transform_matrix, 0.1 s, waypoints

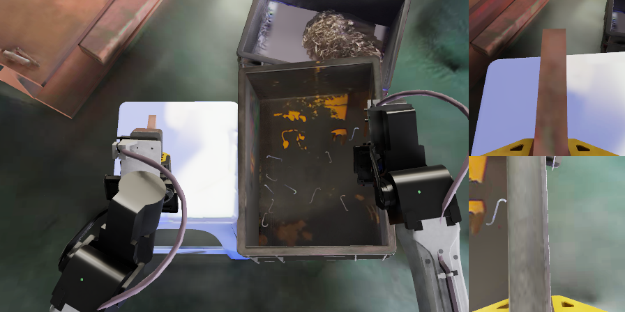R 309 -217 271, 51 -13 -85, -1 -99 15, 13. L 284 158 334, 87 1 -49, -2 -100 -6, 14. Camera 9 5 1102, 34 3 -94, 1 -100 -3
right matrix: 0.858 -0.008 0.513 0.309 0.071 -0.989 -0.133 -0.217 0.509 0.151 -0.848 0.271; gripper: 0.013
left matrix: 0.494 -0.020 0.869 0.284 -0.059 -0.998 0.011 0.158 0.868 -0.056 -0.494 0.334; gripper: 0.014

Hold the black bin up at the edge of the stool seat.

right matrix: 0.860 -0.018 0.510 0.309 0.064 -0.988 -0.141 -0.218 0.506 0.154 -0.848 0.271; gripper: 0.000
left matrix: 0.497 -0.104 0.862 0.284 -0.069 -0.994 -0.080 0.150 0.865 -0.020 -0.501 0.329; gripper: 0.008
